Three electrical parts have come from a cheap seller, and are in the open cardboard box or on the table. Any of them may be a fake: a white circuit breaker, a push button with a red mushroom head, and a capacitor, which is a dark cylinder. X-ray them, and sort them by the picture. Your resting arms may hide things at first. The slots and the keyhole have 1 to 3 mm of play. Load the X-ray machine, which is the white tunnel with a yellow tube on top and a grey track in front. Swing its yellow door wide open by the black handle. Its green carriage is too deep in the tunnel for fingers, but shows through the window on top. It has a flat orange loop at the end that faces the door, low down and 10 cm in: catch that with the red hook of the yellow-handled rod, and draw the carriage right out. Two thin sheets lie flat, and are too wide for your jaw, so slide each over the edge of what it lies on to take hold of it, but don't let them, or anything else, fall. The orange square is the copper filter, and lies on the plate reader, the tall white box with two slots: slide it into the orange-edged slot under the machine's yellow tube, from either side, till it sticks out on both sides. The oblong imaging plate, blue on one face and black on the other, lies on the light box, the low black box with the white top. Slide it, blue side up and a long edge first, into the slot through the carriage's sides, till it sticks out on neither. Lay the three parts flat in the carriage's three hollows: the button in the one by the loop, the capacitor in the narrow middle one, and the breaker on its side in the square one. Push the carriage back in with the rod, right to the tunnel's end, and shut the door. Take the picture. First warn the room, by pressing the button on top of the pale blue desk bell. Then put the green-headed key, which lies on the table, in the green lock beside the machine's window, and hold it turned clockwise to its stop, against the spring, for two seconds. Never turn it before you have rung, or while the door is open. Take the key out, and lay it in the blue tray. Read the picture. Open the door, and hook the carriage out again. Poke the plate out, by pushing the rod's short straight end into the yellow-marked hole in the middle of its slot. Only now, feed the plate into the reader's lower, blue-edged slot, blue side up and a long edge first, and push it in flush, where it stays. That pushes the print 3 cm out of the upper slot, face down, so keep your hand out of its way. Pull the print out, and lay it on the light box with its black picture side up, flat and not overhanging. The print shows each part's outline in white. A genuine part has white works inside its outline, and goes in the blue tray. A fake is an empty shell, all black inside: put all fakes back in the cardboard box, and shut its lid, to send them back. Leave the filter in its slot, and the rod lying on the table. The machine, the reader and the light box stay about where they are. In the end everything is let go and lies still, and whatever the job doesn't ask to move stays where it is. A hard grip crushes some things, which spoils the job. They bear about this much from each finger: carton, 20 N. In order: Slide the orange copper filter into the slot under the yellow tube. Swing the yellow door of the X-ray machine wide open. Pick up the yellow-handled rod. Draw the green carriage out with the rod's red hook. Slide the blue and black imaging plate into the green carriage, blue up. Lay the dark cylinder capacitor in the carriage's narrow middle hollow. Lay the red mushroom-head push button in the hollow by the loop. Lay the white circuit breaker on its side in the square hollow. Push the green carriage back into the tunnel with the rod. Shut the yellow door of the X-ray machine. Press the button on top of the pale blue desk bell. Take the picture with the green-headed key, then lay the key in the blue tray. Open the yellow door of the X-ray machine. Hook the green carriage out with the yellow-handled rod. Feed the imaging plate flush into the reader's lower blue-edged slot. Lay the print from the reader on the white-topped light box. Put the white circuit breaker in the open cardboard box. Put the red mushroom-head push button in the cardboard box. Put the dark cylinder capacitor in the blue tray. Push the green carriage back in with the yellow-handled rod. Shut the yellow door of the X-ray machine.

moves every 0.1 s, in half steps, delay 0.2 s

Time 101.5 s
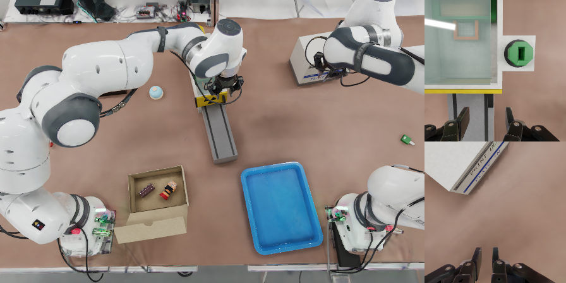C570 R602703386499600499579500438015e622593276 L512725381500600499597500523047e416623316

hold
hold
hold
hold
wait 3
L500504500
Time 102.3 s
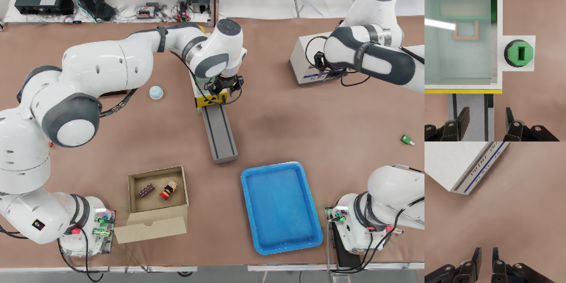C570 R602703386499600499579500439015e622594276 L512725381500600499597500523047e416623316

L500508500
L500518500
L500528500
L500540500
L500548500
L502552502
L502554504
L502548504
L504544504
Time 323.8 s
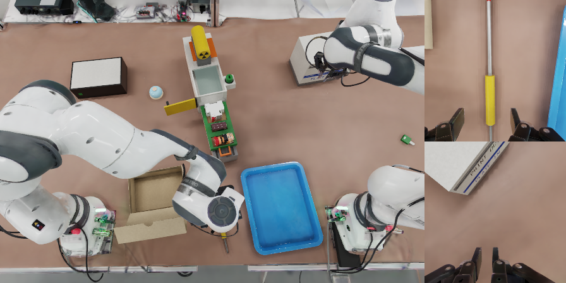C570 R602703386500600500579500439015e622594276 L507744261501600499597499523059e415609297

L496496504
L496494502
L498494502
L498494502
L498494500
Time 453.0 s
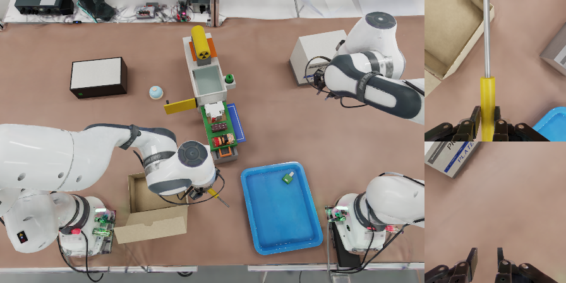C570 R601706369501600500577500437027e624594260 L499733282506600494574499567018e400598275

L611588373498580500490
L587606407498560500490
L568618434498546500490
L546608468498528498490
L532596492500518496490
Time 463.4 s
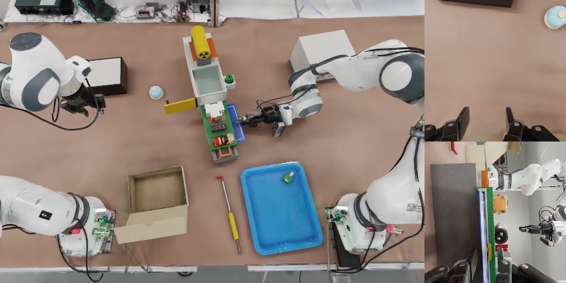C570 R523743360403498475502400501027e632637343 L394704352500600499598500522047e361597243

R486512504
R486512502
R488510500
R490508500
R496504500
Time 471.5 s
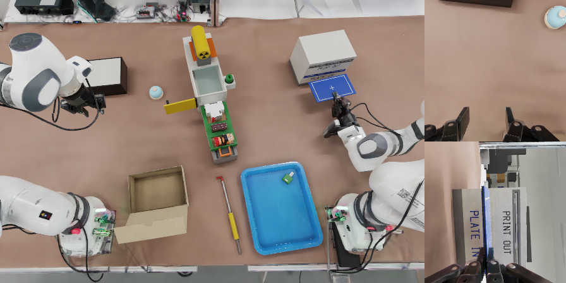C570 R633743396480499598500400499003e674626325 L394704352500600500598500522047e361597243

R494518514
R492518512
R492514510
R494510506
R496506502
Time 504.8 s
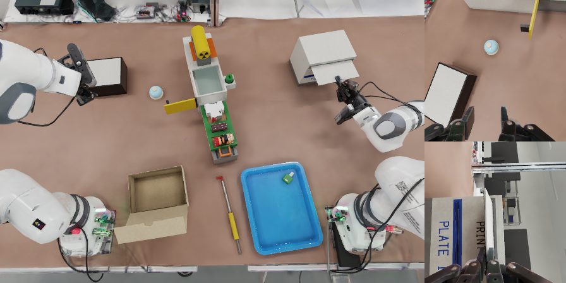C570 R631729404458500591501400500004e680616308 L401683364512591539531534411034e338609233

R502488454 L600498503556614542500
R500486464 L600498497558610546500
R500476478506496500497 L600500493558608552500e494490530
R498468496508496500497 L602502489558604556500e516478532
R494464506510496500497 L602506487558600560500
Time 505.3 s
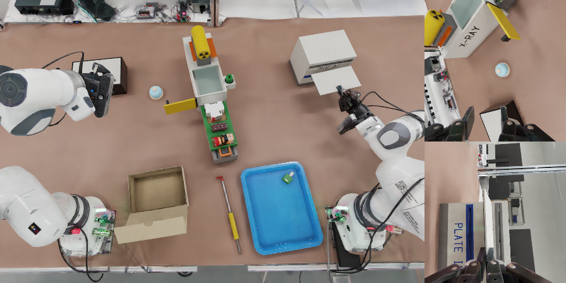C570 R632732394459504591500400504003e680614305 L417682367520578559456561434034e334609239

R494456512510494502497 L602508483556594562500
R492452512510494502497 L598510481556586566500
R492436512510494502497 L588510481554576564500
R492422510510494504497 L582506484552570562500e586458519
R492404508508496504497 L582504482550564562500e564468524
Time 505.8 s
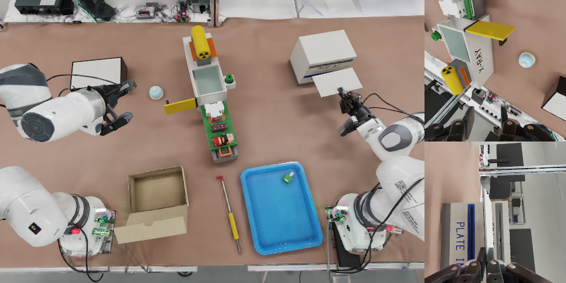C570 R633731393459504591499400504003e678612303 L432682366528563573410543497034e341604243

R492392506508496504497 L586502477550560562500
R480380502512490494497 L592502469554560568500
R466372500516486484497 L596502461562558572500
R428372498530472464497 L602502451568558580500
R396376495540460446497 L604504445571556586500e552488498
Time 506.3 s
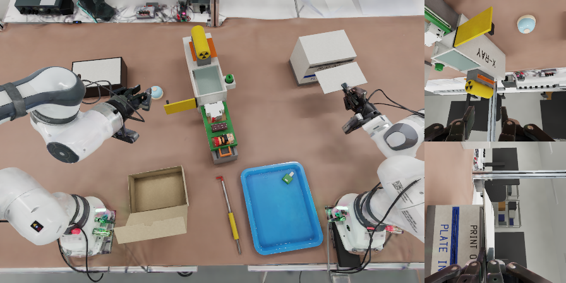C570 R631718392455501589496400499003e666604298 L445681364532548582408493540034e352599245

R360390493556446430497 L602508441573550592500e564488490
R330402489568436420497 L598512439575546594500
R314414489580430418497 L592516443577536596500
R310422493590430425497 L586520447577528596500
R310424499598430433497 L584524456573520588500
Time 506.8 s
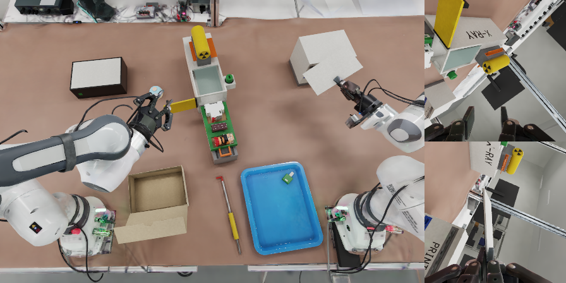C570 R611704388432501573460416464003e644595291 L466677354538523590446427542034e361596246

R310426501604430441497 L582528464566512582500
R312430503608430451497 L572532488550504566500
R310434503610430459497 L562534508536500552500
R310436507614430471497 L542534526518496534500
R310436509616430483497 L526532532508496522500
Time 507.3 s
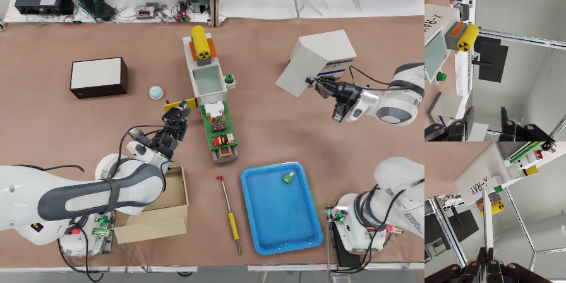C570 R580697383408503539461476411003e638595292 L482676346543499590490401503034e374594251

R312436511618430495497 L514528526502498514500
R312436513618432505497e563562630 L504522514500500510500
R312438515618432517497e551578644 L498518504500500508500
R312440513616432525497 L494516500500502508500
R314446513612434535497 L494514500500502508500
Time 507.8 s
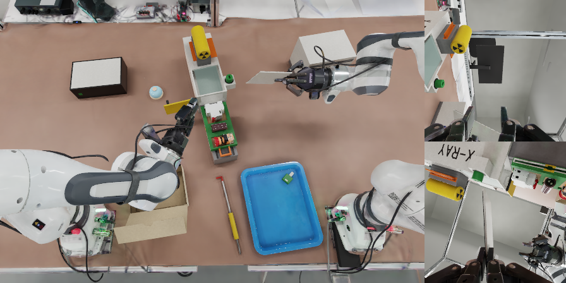C570 R549691379400504497505549413003e644601304 L486678350541498591497400500034e382593259

R316448515608434541497 L492516500498502508500
R326452517596438547497 L492516500498500506500
R336456519586442551497 L492516498
R360460521570452548497 L494512498
R380464521556458544497 L496508498
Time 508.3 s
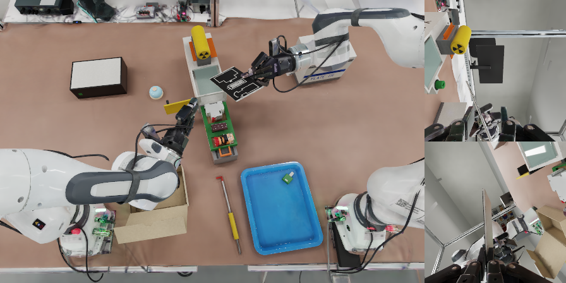C570 R519685375409504458519593470003e643614325 L486679350541499591499400499034e382593259

R414468519538470536497 L498504500
R440472520526478528497
R464476516514486520497
R478478512508490514497
R484478510504492510497
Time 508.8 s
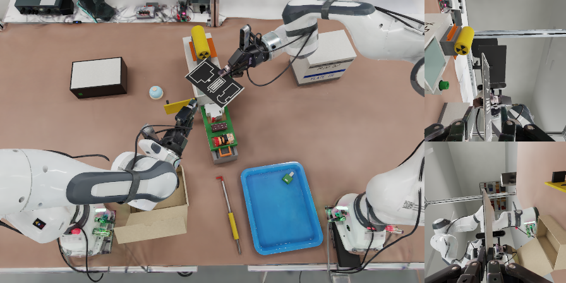C570 R505683377418503444505600497003e636627337 L485680350541500591500400500034e382593259

R486478506502494508497
R484480504502494508497
R484480504502494508497
R484484504502494506497
R486488508
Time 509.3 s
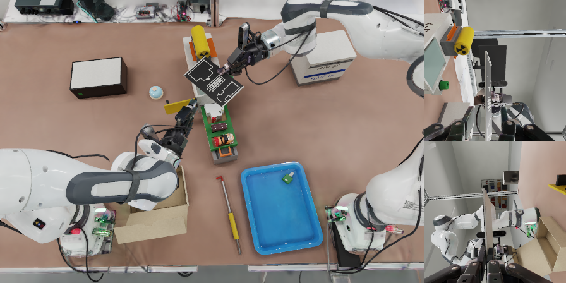C570 R504682377419502442503600499003e635629338 L485680350541500591500400500034e382593259

R492494508
R498498506
R502500504
R504500500
R504498498
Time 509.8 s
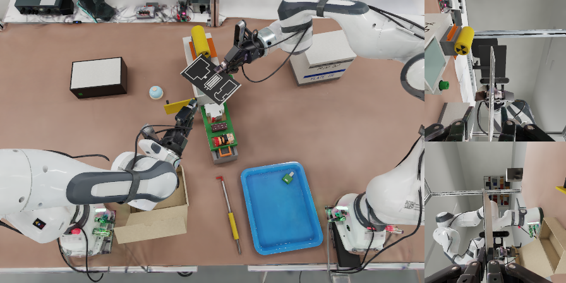C570 R502681378420500441500600500003e634631339 L485680350541500591500400500034e382593259

R502496496
R502496496
R502496496
R502498496
R502498496
R502498496
R502498496
R502498496
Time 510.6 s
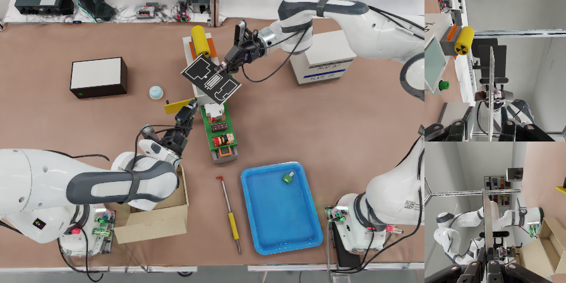C570 R502681378420500441500600499003e634631340 L485680350541500591500400500034e382593259

hold
R502502496
R502502496
R502502498
hold
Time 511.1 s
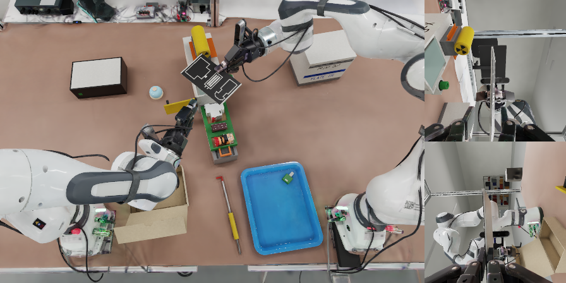C570 R502680378420501440501600499003e634631339 L485680350541500591500400500034e382593259

hold
hold
hold
hold
hold
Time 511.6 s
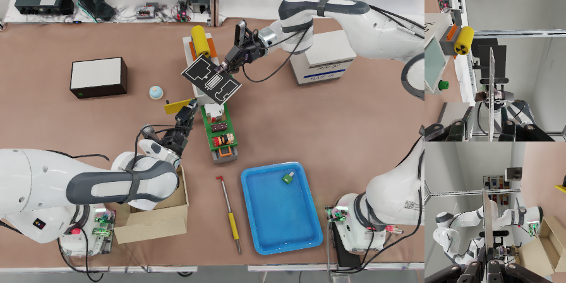C570 R503680378420501441501600499003e634631339 L486680350541500591500400500034e382593259

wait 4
L500500506500502500500
L502500512502504500500
L504500524504508500500
L506502532504510498500
L506506534502510498500
L506512530502508498500
L508518518498506500500
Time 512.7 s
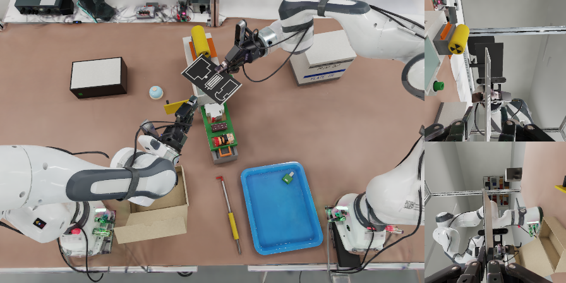C570 R503680378420501441501600499003e634631339 L486678354544497590500400496034e382593260

L510522508
L510522504
L510522502
L512522504
L514522508
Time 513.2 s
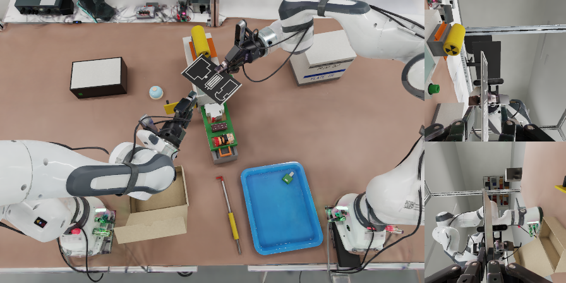C570 R503680378420501441501600499003e634631339 L485677356545496589500400495034e383593261

L516520516
L516516524
L520510530
L522508534
L524506536
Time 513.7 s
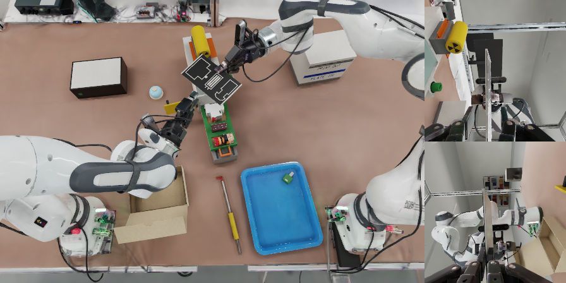C570 R503680378420501441501600499003e634631339 L487679357546497589500400497034e384593264

L526506538
L526506536
L524508532
L520508524
L518506518
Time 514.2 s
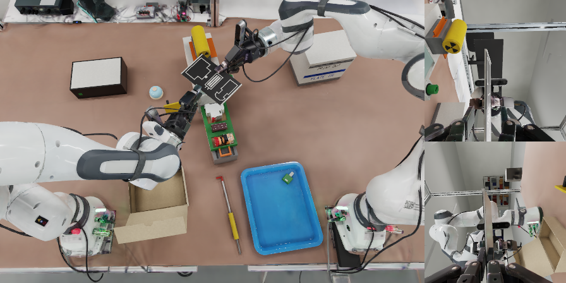C570 R503680378420501441501600499003e634631339 L490679363546497589499400497034e386593269

L514504512
L512502506
L508502504
L508502502
L508502502
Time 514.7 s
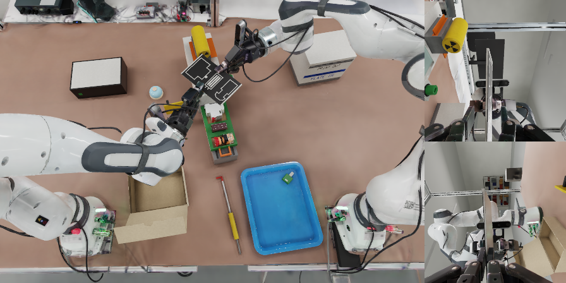C570 R503680378420501441501600499003e634631339 L491680366546498589499400498034e388593272

L508502502
L506502502
L504502502
L502502502502500500466
L500500502502500500466
L500498500502500500468
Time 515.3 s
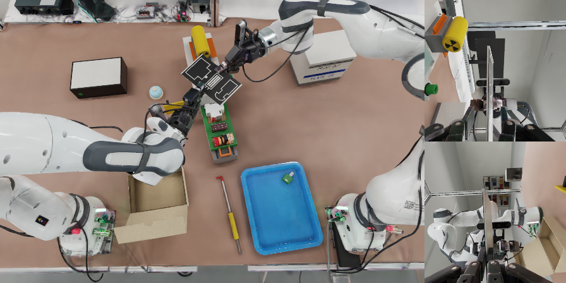C570 R503680378420501441501600500003e634631339 L492680366547498589499400498032e388594272

L500498500502500500483
hold
hold
hold
hold
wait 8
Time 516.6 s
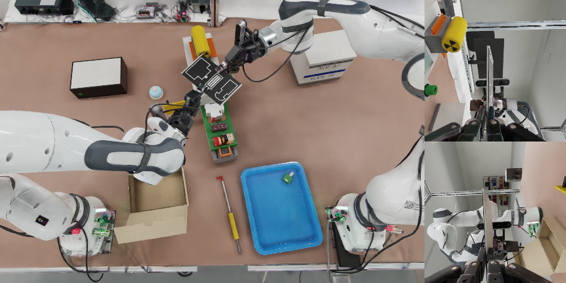C570 R503680378419501441501600500003e634631339 L492680366546497589500400497003e389594273

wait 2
R500500500498500500527
R500500500498500500527
R500500500498500500527
R500500500498500500516
L498504498
L498504498
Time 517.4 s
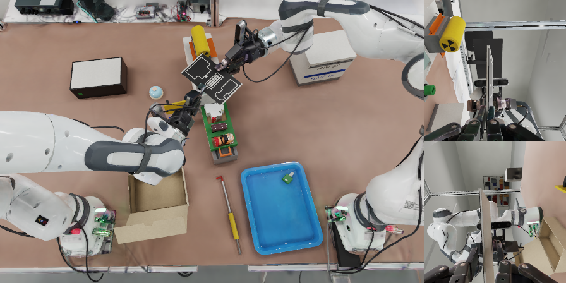C570 R503680378420501441501600500030e634631339 L492680366547496588499400496003e389594273

L498504500
L498504500
L498504500
L498504500
L498504500
L498504500
R508500508 L498502500
R514500512
R532500526
R550498538
R568498550502500500500
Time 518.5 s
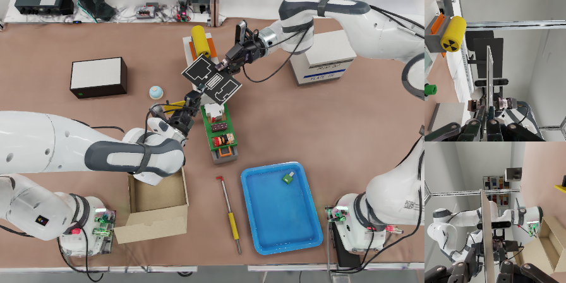C570 R504681378419501441501600499031e635631339 L492680366547497588500400497003e389594273

R582500558506500498500
R602510549522498488514 L490498502
R618522537538494478514 L482498502
R644536511566488466513 L458498506
R664542489590482457500 L434496508500498498497
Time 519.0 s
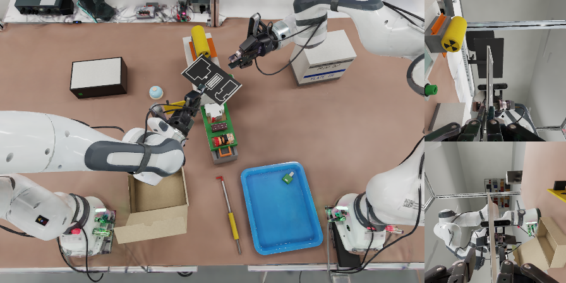C570 R518681388418503442502600502043e640628337 L492681366546497589500400497003e388594273

R680550465610474451500 L398496515498492492497
R692558445620466445500 L368494521498488488497
R698568435624456443500 L344498531498482484497
R702574433622450441500 L330502539498476482497
R704574435616440437500 L322510549498472482497
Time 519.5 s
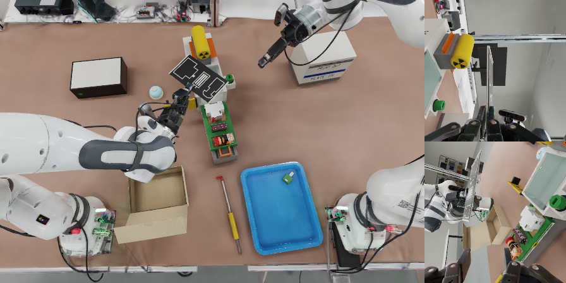C570 R547687386432552448517579558045e641611319 L476684371540499592498400500003e386593270

R706572439608434435500 L320514557500470482497
R698564445596432433500 L320522561502468486497
R690554449586432433500 L324528563504468488497
R666540459570440438500 L326534561504468490497
R644528469556446444500e433508338 L330544561504468492497
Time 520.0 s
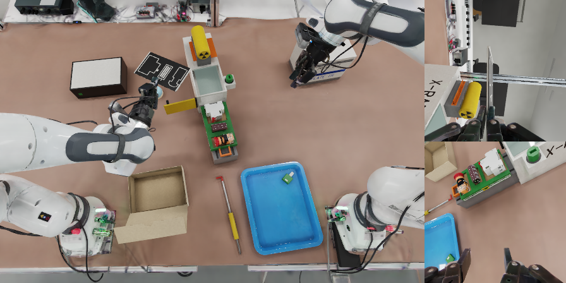C570 R577700376471593477504525597045e627595285 L442691383520500598491400502003e382593269

R606512481540460458500e459510384 L334558559502468496497
R574502490530468470500 L336570559502466498497
R546494500518478480500 L338578557500466502497
R532492506512484486500 L338584555500468504497
R522488508508486490500 L340592549500468506497
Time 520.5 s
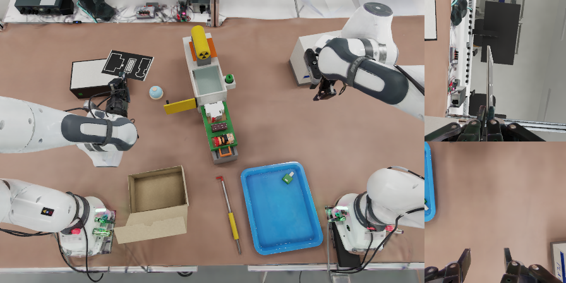C570 R594705370496600496487503599045e617595263 L409699393498499600490401499003e382594279

R516488510508488492500 L342596547500466506497
R516488510508488492500 L352608537500466508497
R516488510508488492500 L362618531498468508497e483578672
R512490506506490494500 L388630525498472508497e487596674
R508492502504494496500 L408636521498476508497
